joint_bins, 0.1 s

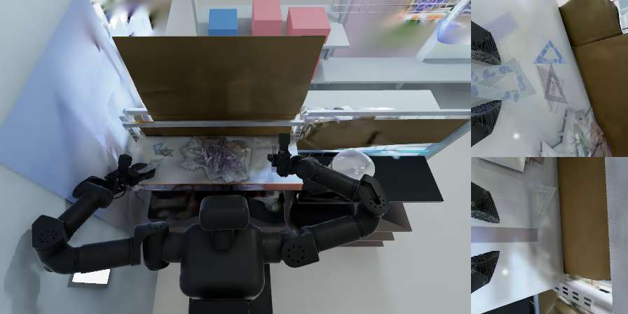R joints -121 -75 118 -132 -140 18 -64, 470 -252 72, 60 -4 -80, -8 -100 -1, 39. L joints -40 111 -62 -120 82 10 -14, 436 400 18, 66 -38 -65, -49 -87 0, 49. Camera -134 -42 1161, 48 0 -88, 0 -100 0

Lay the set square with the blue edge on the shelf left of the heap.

128 128 128 128 128 128 128 107 128 128 128 128 128 128 128 113
